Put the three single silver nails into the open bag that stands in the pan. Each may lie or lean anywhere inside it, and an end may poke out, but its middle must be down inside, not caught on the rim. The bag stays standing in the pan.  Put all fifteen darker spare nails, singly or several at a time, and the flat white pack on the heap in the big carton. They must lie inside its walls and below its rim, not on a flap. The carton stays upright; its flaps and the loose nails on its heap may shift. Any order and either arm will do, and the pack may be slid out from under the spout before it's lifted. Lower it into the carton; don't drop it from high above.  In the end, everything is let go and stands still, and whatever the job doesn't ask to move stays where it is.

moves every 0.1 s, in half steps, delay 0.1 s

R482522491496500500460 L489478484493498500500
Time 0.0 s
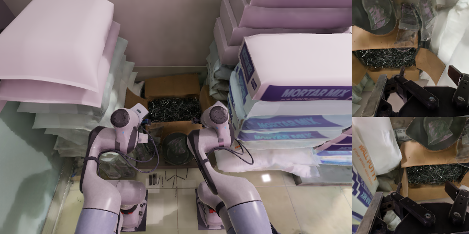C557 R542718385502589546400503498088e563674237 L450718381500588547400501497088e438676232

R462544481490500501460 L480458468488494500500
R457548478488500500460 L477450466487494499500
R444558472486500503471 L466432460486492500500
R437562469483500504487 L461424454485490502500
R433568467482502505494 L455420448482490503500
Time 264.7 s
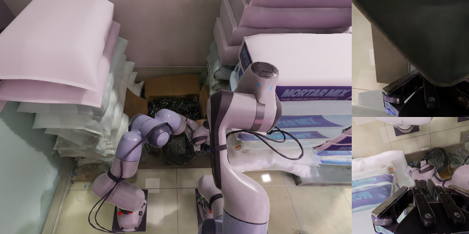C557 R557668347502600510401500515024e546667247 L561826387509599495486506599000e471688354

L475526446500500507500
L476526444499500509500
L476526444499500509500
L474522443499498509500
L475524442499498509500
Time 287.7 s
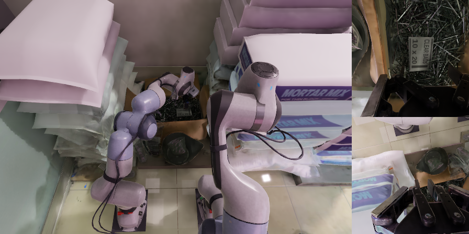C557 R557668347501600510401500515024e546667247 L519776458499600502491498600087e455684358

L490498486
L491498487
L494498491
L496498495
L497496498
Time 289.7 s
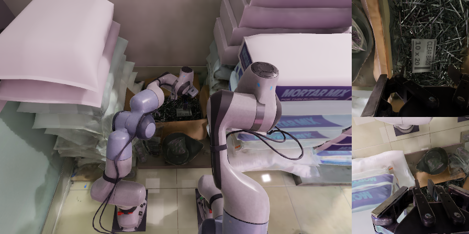C557 R557668347501600510401500515024e546667247 L518776456499600500492500600087e453683358

hold
hold
hold
hold
hold
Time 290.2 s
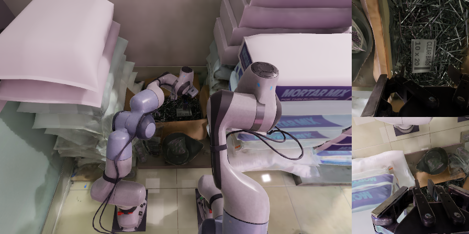C557 R557668347501600510401500515024e546667247 L518776456499600500492500600087e453683358

done
